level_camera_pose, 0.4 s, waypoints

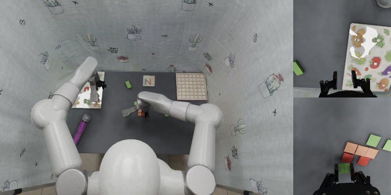R 4 1185 336, 1 100 0, -33 0 94, 23. L -293 1080 480, 0 100 0, -99 0 -13, 31. Camera 1223, 1 93 36, 100 -1 0
R501796334501600500467500594023 L427770370500600500401500487031

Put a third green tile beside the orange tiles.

R488798335500600500485500599012 L427770370500600500401500487030
